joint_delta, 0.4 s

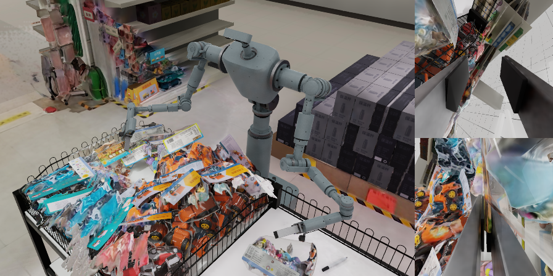R joints 136 -75 -51 -67 64 84 -28, 568 -462 191, 66 61 -43, 7 -62 -78, 1. L joints -140 -83 33 -78 -70 92 -43, 581 594 283, 84 -54 -10, 40 46 79, 40. Camera 1531 1061 1458, -61 -56 -56, -67 74 0

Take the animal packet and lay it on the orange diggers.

R519512515469540560553499 L500500500500500500500501
